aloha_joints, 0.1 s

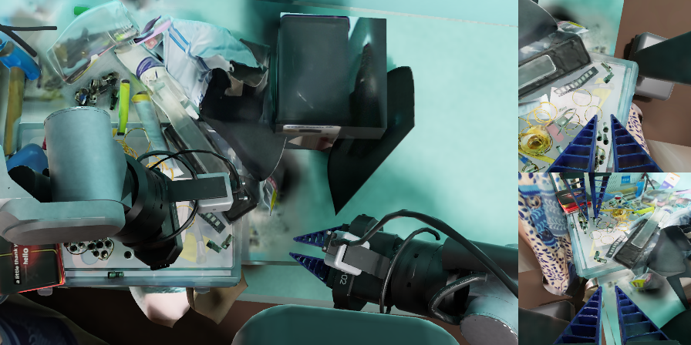R joints -18 -64 45 -132 -73 31 -124, 248 -11 137, 17 85 -50, 98 -19 1, 19. L joints 85 140 80 -132 -90 -50 -90, 252 153 144, -3 -26 -96, -95 -28 11, 19. Camera 133 30 1090, 22 2 -98, 9 -100 0
[1.485, 2.447, 1.400, -2.311, -1.566, -0.876, -1.564, 0.18, -0.321, -1.109, 0.788, -2.296, -1.269, 0.539, -2.157, 0.19]

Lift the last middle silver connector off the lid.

[1.390, 2.774, 1.347, -2.292, -1.739, -0.984, -1.592, 0.17, -0.222, -1.266, 0.749, -2.292, -1.556, 0.388, -2.412, 0.18]
